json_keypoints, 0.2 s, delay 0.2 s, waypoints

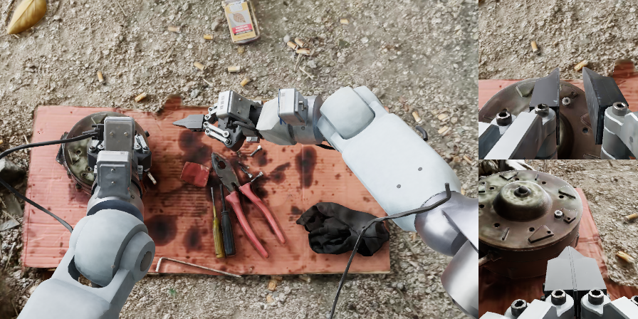R 457 97 95, 13 92 -38, 99 -14 0, 0. L 448 180 147, 77 7 -63, -1 -99 -12, 16. Camera 108 5 1192, 25 -1 -97, -3 -100 0
{"right": {"points": [441.8, -13.2, 140.4, 446.9, 98.2, 95.0, 466.7, 95.4, 94.9]}, "left": {"points": [355.1, 171.8, 223.2, 447.6, 162.6, 145.2, 447.9, 198.2, 149.6]}}

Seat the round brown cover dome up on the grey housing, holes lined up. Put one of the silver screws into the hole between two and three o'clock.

{"done": true}
